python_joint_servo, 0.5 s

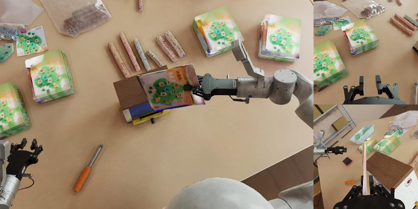R joints -4 64 -13 -113 78 20 36, 387 -118 290, 39 91 -14, 77 -41 -49, 7. L joints -50 103 88 -113 -77 -5 -8, 397 383 195, 77 -31 -56, -38 -92 -1, 24. Camera 130 64 1126, 27 -9 -96, -32 -95 0
right.servo_j([-0.070, 1.114, -0.224, -1.972, 1.359, 0.356, 0.633])
right.gripper.move(0.007)
left.servo_j([-0.867, 1.800, 1.533, -1.976, -1.344, -0.080, -0.139])
left.gripper.move(0.024)

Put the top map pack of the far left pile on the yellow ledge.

right.servo_j([0.715, 0.889, -0.649, -2.035, 1.093, 1.110, 0.540])
right.gripper.move(0.000)
left.gripper.move(0.025)
